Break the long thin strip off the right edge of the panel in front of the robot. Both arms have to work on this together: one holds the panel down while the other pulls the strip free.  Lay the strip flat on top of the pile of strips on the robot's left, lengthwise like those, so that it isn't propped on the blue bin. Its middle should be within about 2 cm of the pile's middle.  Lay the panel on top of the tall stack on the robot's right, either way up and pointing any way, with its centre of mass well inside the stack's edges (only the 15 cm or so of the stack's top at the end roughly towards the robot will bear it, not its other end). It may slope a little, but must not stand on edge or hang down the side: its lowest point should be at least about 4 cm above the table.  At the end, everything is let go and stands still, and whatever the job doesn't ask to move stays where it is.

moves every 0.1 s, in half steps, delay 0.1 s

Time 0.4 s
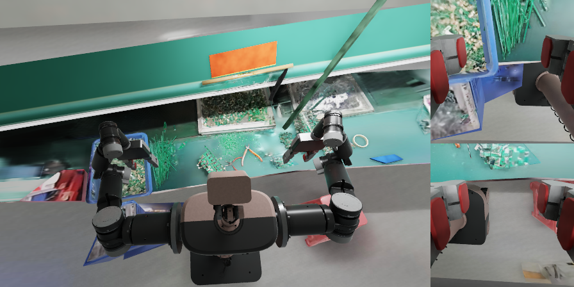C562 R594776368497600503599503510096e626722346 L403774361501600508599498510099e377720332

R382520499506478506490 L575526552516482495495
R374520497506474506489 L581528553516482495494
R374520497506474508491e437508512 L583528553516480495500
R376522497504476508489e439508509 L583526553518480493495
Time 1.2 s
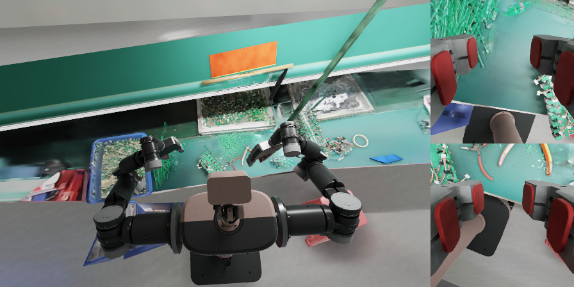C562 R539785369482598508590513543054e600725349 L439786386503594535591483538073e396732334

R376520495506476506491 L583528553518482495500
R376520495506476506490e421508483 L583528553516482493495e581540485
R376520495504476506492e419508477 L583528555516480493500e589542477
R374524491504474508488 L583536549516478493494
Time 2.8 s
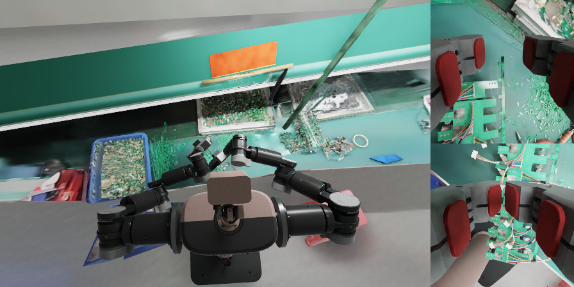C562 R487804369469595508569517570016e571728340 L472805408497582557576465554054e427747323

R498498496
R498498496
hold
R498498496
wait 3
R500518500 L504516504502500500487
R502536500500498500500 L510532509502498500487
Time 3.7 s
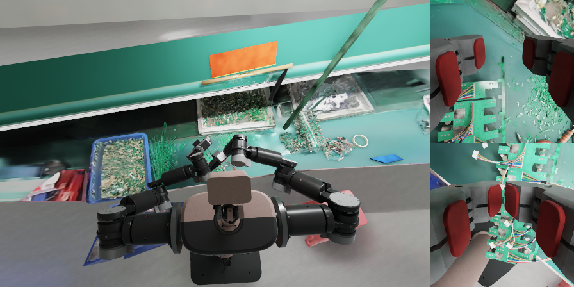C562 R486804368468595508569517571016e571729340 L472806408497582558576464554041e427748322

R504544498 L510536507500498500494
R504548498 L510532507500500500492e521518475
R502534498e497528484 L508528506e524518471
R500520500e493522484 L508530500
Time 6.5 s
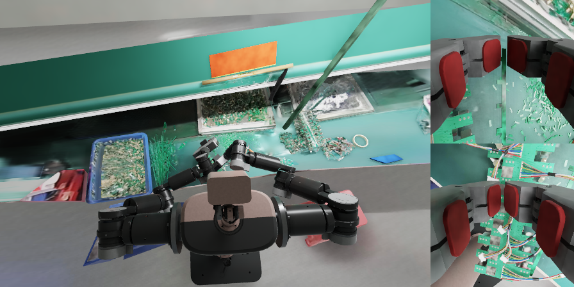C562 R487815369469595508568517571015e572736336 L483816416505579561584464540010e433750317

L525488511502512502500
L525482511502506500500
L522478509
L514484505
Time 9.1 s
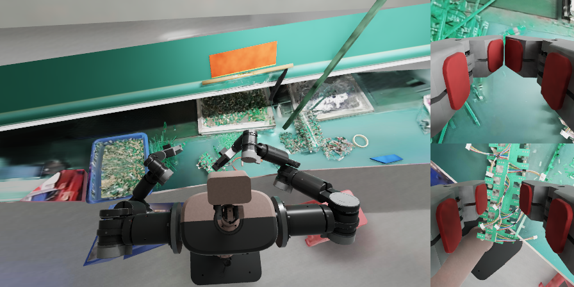C562 R496796369468595508567516572052e576731341 L430807402508583555596480517010e399762309

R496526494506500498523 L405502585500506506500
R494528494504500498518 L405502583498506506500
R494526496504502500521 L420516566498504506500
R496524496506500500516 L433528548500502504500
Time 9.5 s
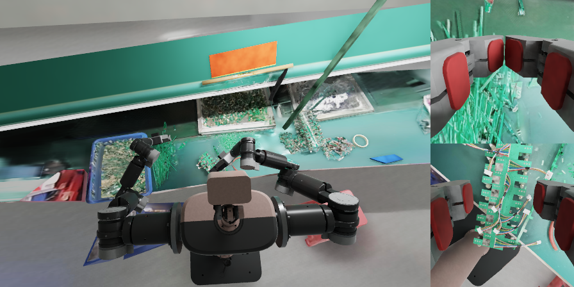C562 R495802368469594513568513572092e576736339 L409808422507584554598485512010e388754316

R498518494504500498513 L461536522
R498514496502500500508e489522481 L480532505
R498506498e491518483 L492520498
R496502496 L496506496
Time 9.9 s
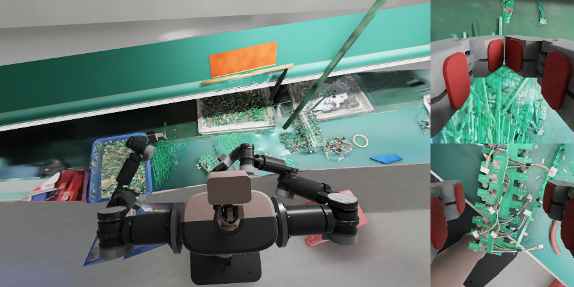C562 R495806367469594515568511573105e576739336 L404815424507585553598486511010e385752316

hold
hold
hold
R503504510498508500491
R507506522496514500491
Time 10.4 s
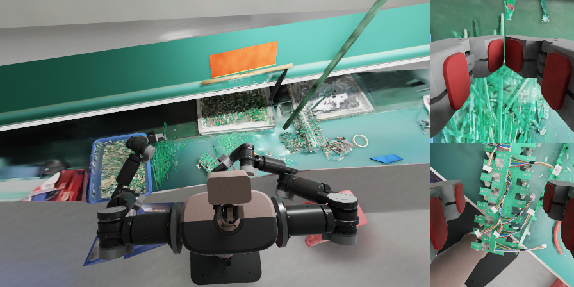C562 R495806368469594515569511571094e575740336 L403815424507585553598486511010e385752316

R512510541494522500482
R515512555492530502480
R520516563490536501477
R522518567488540501475
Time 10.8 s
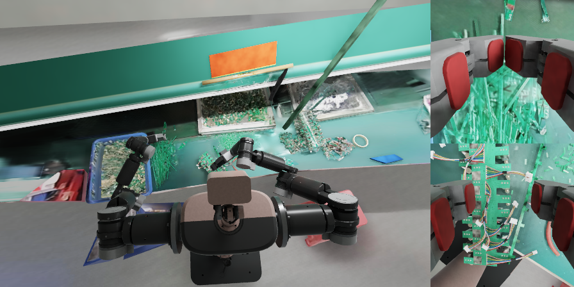C562 R498809379472595515583516554057e575737337 L403815424507585553598486510010e385752316

R517516555490534499481
R512514543492526500485
R504518530496514500496
R501524520498506500494
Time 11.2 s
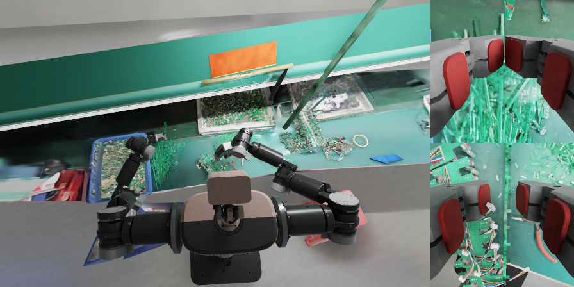C562 R501813389475596515592518535033e573732339 L403815424507585553598486510010e385752316

R497526512
R496526508e506496506
R498514504e508496506
R504502502
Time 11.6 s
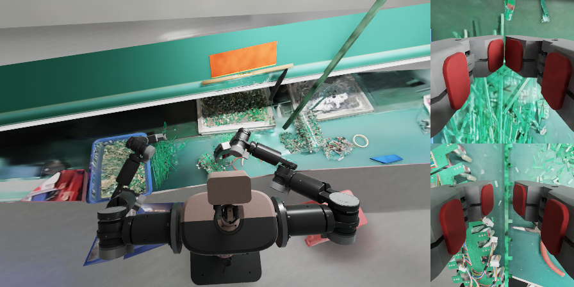C562 R499817391474596515592519534030e572731339 L403815424507585553598486510010e385752316

hold
hold
hold
hold
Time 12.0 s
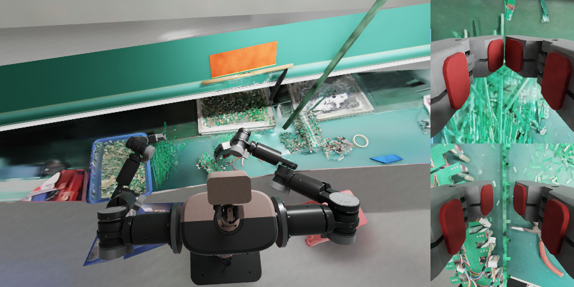C562 R500817391475596515592519534031e572731339 L403815424507585553598486510010e385752316

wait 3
R500510504502500500494
R500522506500500500494
R498522502
R498520502
R494516502
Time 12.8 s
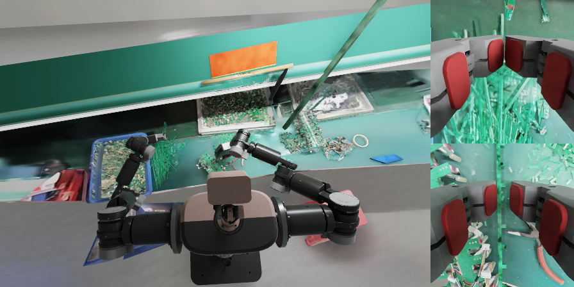C562 R500822392475596515592519533023e572731339 L403815424507585553598486510010e385752316

R494516502
R496508500
hold
hold
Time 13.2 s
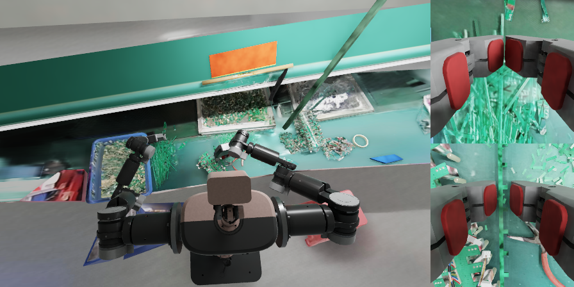C562 R499824392475596515592519533024e571730339 L403815424507585553598486510010e385752316

hold
R500502500500500500496
R498502500
R498500500500500500496
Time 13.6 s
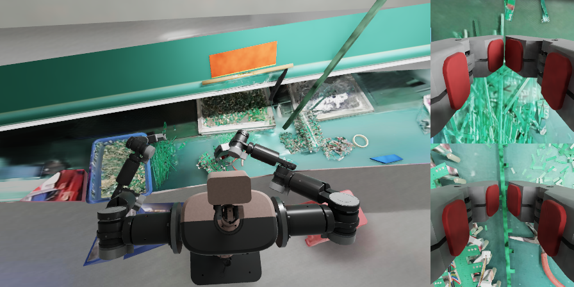C562 R499824392475596515592519533019e571731339 L403815424507585553598486510010e385752316

R498502500502500500495
hold
R498502498
hold
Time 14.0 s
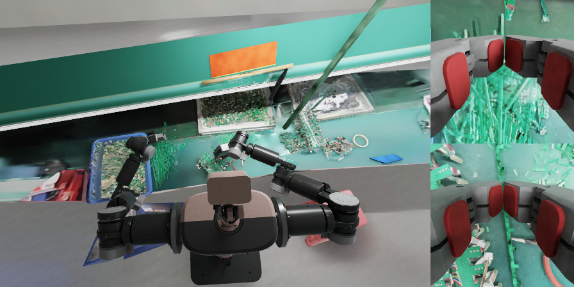C562 R498824392475595516592519534014e571731338 L403815424507585553598486510010e385752316

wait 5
R506484498
R512468497
R512452497500494500513
R510442495502490498513
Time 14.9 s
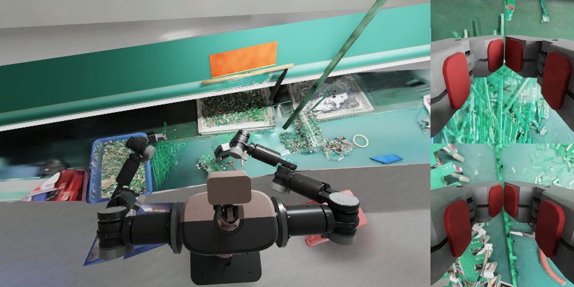C562 R500818391475596515592518535024e572731339 L403815424507585553598486510010e385752316

R501440490506482498523
R493444482506474496520
R488464469506476496521
R482484459506478498516
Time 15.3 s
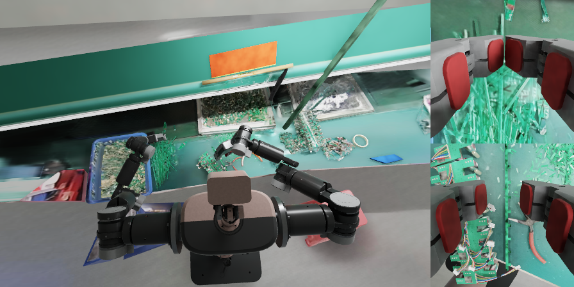C562 R499807387475596516585514550057e573729341 L403815424507585553598486510010e385752316

R481496451506478498521
R481500449506478496516
R479502447506478496520
R479502447506478496516
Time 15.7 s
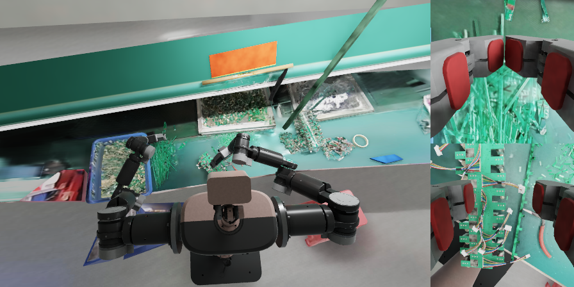C562 R495806376474595515576510564089e572732339 L403815424507585553598486510010e385752316

R483506455504482498516
R484512465504484498511
R489524483502492498500
R492534498e491524479
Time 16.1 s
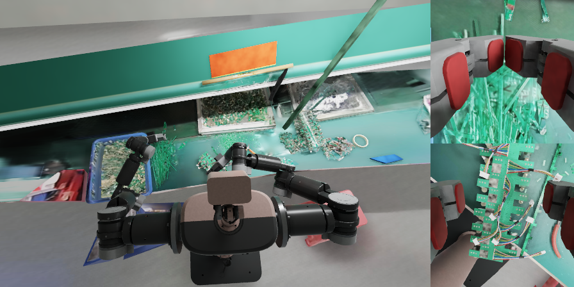C562 R492809369474595515569507572105e571735336 L403815424507585553598486510010e385752316

R496532502e491526479
R496528500
R498526504
R498526504
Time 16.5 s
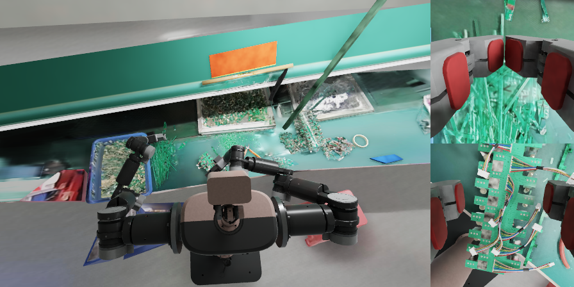C562 R490815369474595515569507572105e570739333 L403815424507585553598486510010e385752316

R498526504
R498524504e495516484
R500514502e493514486
R498504496
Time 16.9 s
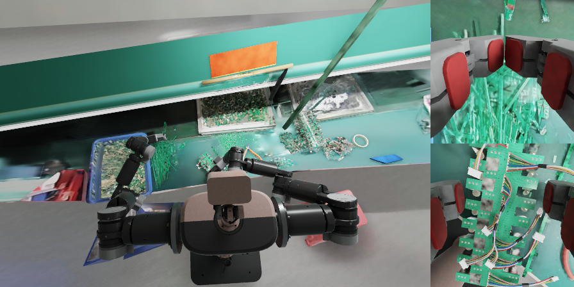C562 R490820371474595516569507572106e569740332 L403815424507585553598486510010e385752316

hold
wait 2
R500500498500500500483
R500502496500500500483
R500504498500500500489
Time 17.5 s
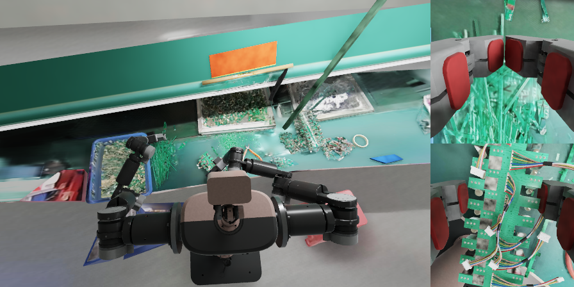C562 R490820370474595515569507572089e569741331 L403815424507585553598486510010e385752316

R500504500500500500488
R498508502500500500496
R498510502500500500491
R500508500500500500494
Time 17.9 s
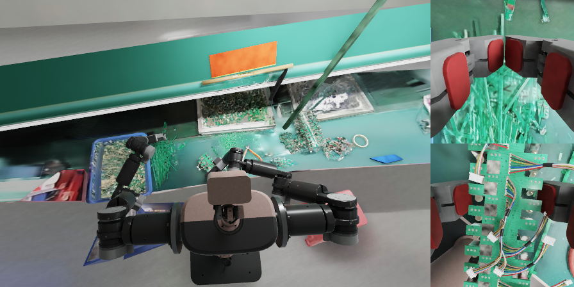C562 R490822370474595515569507572065e569741331 L403815424507585553598486510010e385752316

R500504500500500500489e496508492
Re494506492
hold
R500482500
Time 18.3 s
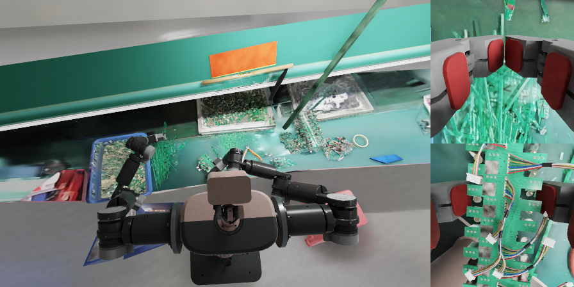C562 R490822370474595515569507572064e568742330 L403815424507585553598486510010e385752316

R502466500
R502448502
R500434502
R498446502
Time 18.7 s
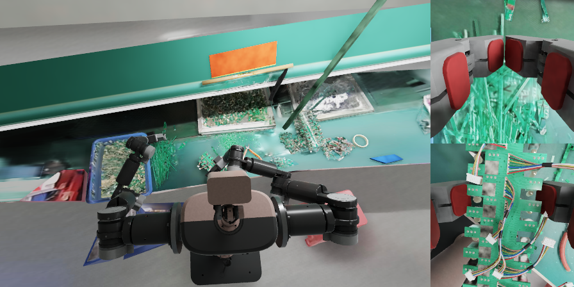C562 R491812370475596515568506573064e567739332 L403815424507585553598486510010e385752316

R498462502
R500480502e505486512
R500494502e507492510
hold
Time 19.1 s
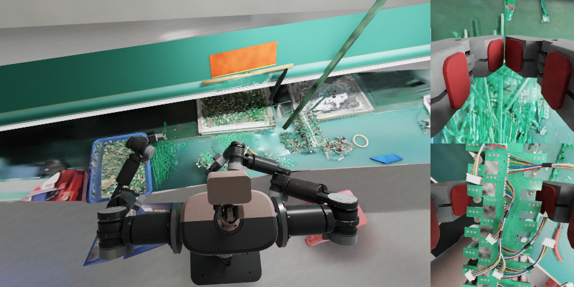C562 R491807370474596515568507573064e567735333 L403815424507585553598486510010e385752316

hold
hold
R518494503500506500500
R536484508500512500500
R561474514500520500500
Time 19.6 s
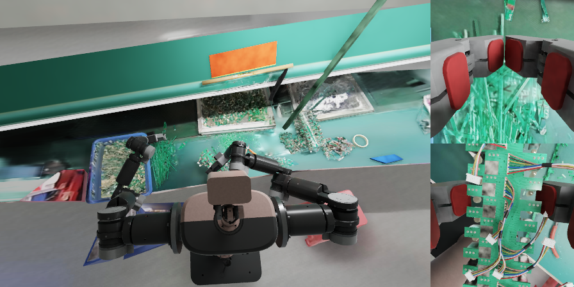C562 R493806371475595516571507570063e568736334 L403815424507585553598486510010e385752316

R583464519500526500500
R599458522500532500500
R611454524500536502500
R615462525502538502500e551510519
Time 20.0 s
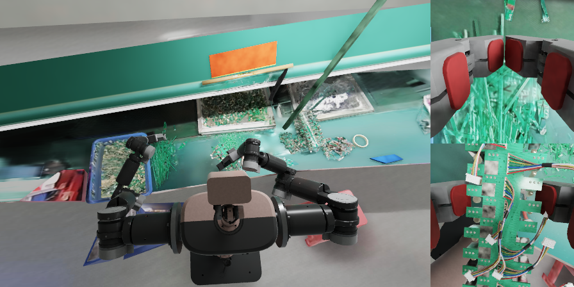C562 R513797375479596521585507553063e575739335 L403815424507585553598486510010e385752316

R617472527502540500500e551506519
R623484529500542498500
R623494525500546500500
R623496525500546500500
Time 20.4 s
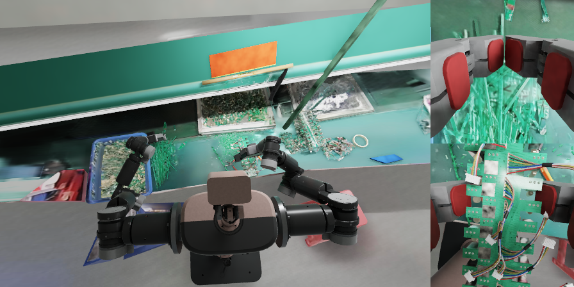C562 R543792381488595528598507518062e585743338 L403815424507585553598486510010e385752316

R623500525500546500500
R623500525500546500500
R625500527500546500500
R623500529500544500500e560502505 L516490495
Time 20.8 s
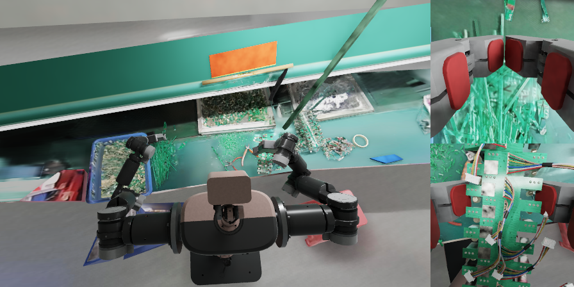C562 R570792387499596529598506483062e595745338 L403815424507585553598486510010e386752316

R625500529500544500500e562498506 L533478490
R626500531500544500500 L565466488500498498500
R624500533500544500500 L587460483
R624500533500544500500 L613474488505490490500
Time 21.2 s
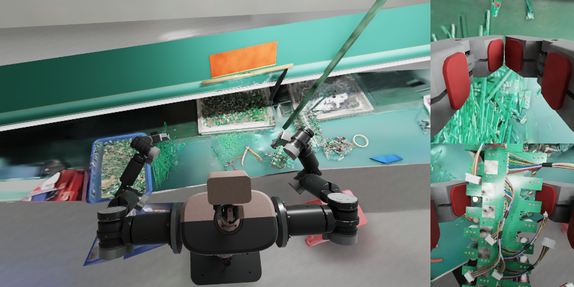C562 R597792393508596528587507451062e607744339 L415809421506585552598485512010e393754317

R624500533500544500500 L628490495509478484500
R622500543500542500500 L635500494507478484500
R617500553500540498500 L637502494507480484500
R603498564500530498500 L634502496507480484500
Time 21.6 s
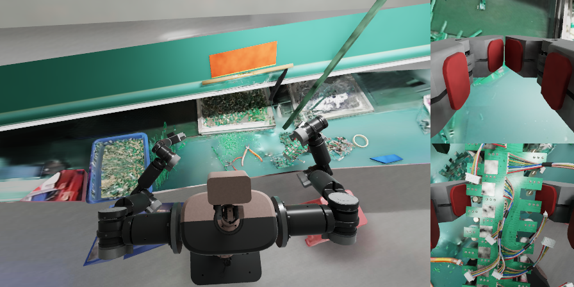C562 R620793402516596525570507429063e616740340 L439807421506581559593474526010e408757316

R590498571500522500500 L635504494507478484500
R569510556500516500500 L633502494507478484500
R548522539500512500500 L635502494507480486500e572476502
R523528517 L608524496507486486505e540486498
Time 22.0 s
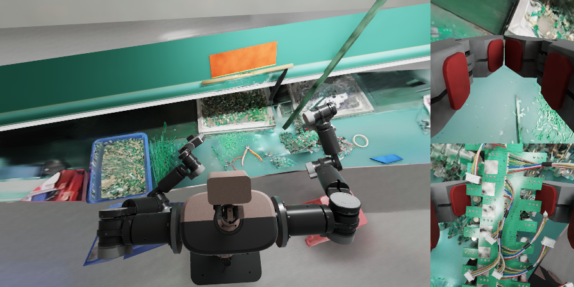C562 R638795416520595522556507418063e623731343 L472808419505577564581460543010e427757313

R506530500 L582544499507492486505
R500526498 L542548498505494490500
R500516500 L520540497504500494500
R500508500 L506524498
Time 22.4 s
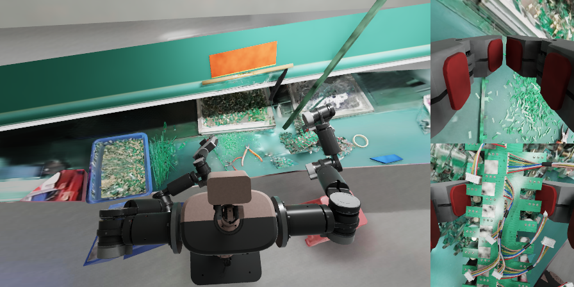C562 R639800416520596522556507418063e623732342 L484815420508573568576451543013e432756311

L500508498
hold
hold
R500498500500500500522
R500498500500500500522
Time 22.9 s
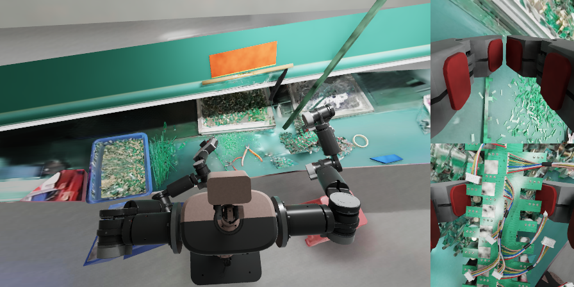C562 R639800416520595522556507418065e623733342 L484818419508573568576451543013e431757310

R500496500500500500531
R498494498500500500522
R498492498500500500514
R498492500500498500508
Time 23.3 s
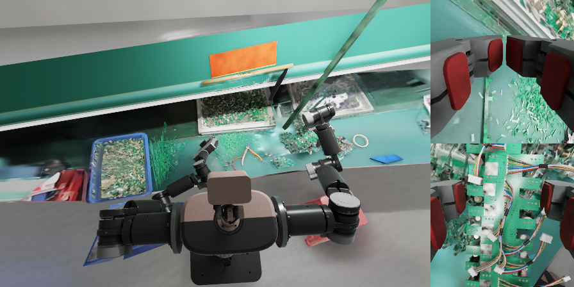C562 R639799416520595522556507418101e623732342 L484818419508573568576451543013e431757310

R498484500
R496476498
R496464500
R496456502
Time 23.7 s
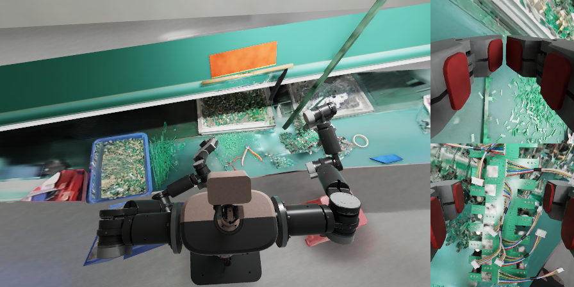C562 R639794416520595522556507417105e623730344 L484818419508573568576451543013e431757310

R513458521506500494500
R532464538513500489500
R530476530511500491500
R521484521506500494500
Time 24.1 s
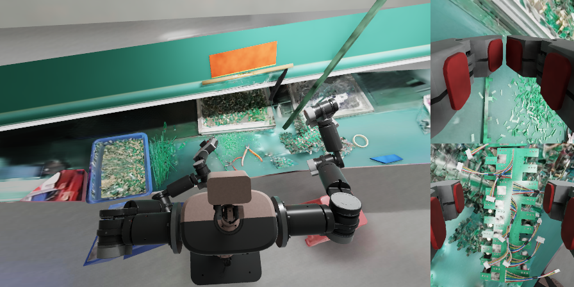C562 R643786421525593528556509418105e623727345 L484818419508573568576451543013e431757310

R509492511
hold
hold
hold
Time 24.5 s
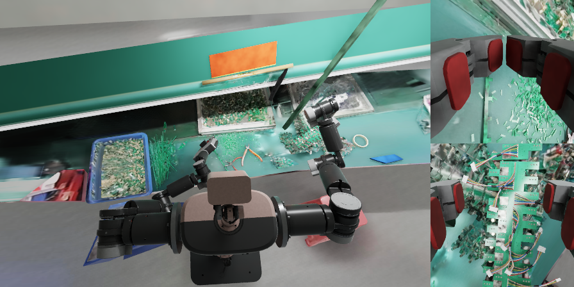C562 R644785422526592529557510418105e624726345 L484818419508573568576451543013e431757310

L502514502
L504530504
L500524502
L498514502
L500510498
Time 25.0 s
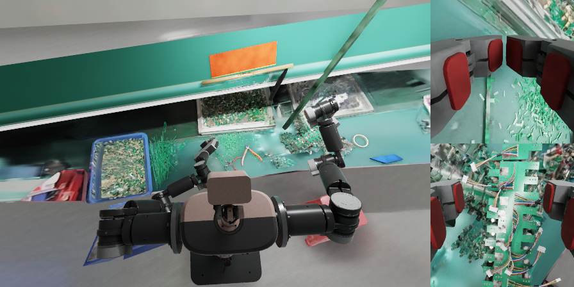C562 R644785422526592529557510418105e624726345 L485822420509572569576450543013e431758310

L502508494
L511506483498500498500
L516502473494502496500
L518502469494504496500
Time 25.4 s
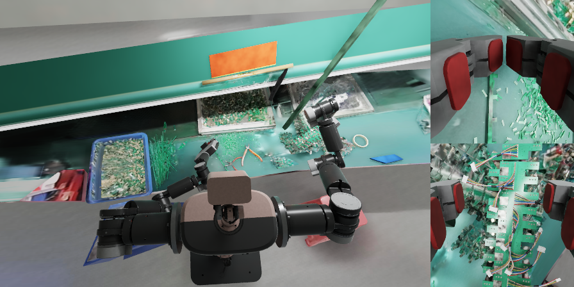C562 R644785422526592529557510418105e624726345 L486823417510573567575450543013e431759308

L520502469494504498500
L520502467494504498500
L520500469494504496500
L520502467494504496500
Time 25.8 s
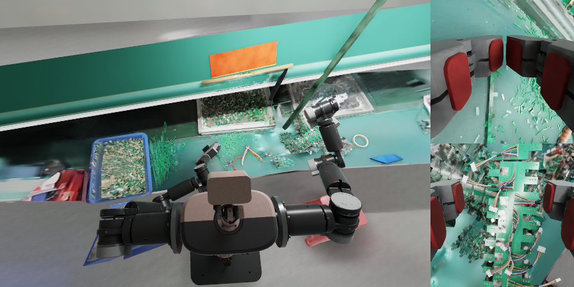C562 R644785422526592529557510418105e624726345 L490823410514576564575450543013e432760306

L520502469494504496500
L518502469492504498500
L518500469494504498500
L513492481
